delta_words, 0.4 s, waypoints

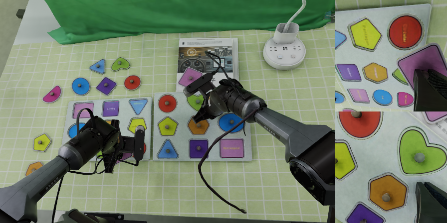R 35 788 356, -16 96 25, 82 -1 57, 5. L -243 763 231, -13 98 13, -8 12 -99, 12. Camera 837, -11 90 41, 99 12 0

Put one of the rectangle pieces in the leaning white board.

R right 1 down 4 near 2 tipnear 1 tipright 1 close 1 L right 180 down 1 near 20 tipaway 7 cw 28 tipright 1 close 4
